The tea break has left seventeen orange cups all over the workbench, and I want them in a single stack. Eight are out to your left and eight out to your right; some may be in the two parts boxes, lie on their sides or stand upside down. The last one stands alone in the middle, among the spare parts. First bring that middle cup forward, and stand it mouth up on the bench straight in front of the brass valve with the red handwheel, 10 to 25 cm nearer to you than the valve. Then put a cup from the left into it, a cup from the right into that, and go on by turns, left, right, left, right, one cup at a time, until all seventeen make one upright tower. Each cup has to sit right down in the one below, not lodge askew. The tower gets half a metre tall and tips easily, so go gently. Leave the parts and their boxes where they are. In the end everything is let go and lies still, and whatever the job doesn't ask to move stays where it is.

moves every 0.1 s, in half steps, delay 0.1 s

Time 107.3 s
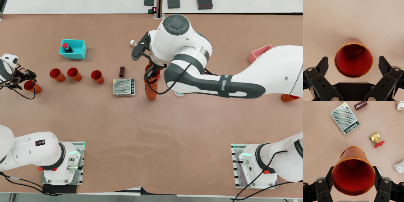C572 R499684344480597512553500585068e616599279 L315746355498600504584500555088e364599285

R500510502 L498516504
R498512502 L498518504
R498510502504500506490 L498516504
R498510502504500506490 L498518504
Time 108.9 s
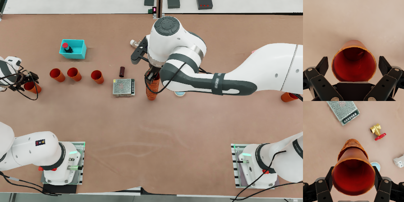C572 R501690344491599507551499586068e612602284 L315751355498600503584500555088e363600289

R470526513488504488490
R472522511490504490490
R470522513492504492490
R470522513492504494490
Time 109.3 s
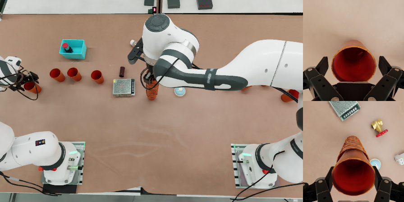C572 R500692344496600503551499586068e608606288 L315751355498600503584500555088e363600289

R474522512492504494490
R476522512494504494490
R476524512496504496490
R478528510
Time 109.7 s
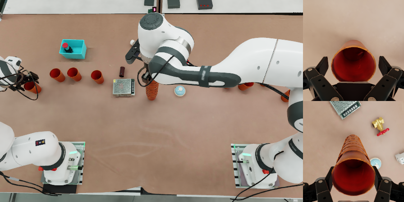C572 R499694345500600501551499586068e605608290 L315751355498600503584500555088e363600289

R480528508
R482528508
R482530508
R482532508
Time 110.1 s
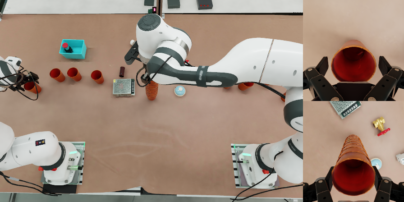C572 R499696345500600500551500586068e604609291 L315751355498600503584500555088e363600289

R482536508
R482542510
R484542510
R484544510
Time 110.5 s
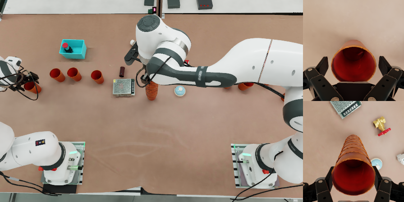C572 R499697345500600500551500586068e604610291 L315751355498600503584500555088e363600289

R500500500500500500490
hold
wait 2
R500500500500500500521 L500500500500500500460
R500500500500500500521 L500500500500500500460
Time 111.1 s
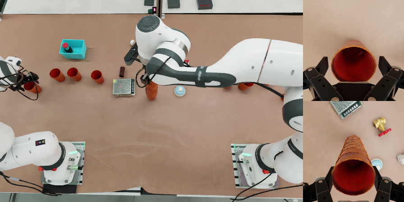C572 R498697345500600500552500586068e604610291 L315751355498600503584500555087e363600289

R500500500500500500521 L500500500500500500460
R500500500500500500515 L500500500500500500460
L500500500500500500460
L500500500500500500460
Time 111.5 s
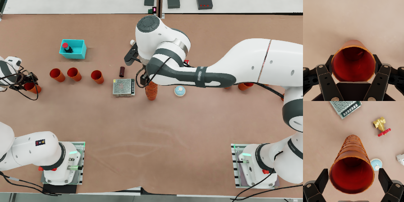C572 R499697345501600500551499586088e604610291 L315751355498600503584500555068e363600289

L500500500500500500460
hold
hold
hold
